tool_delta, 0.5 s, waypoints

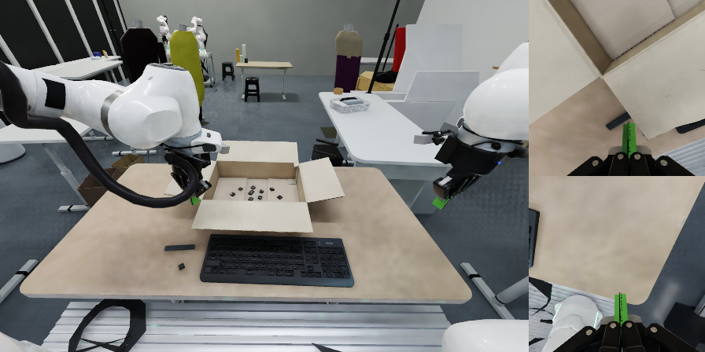R 452 361 366, 0 100 0, 94 0 34, 0. L -195 415 422, -4 100 1, 86 4 -51, 0. Camera 574, 1 61 79, 100 -2 0

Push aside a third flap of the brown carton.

R501499500500500500501 L486546534496502517499
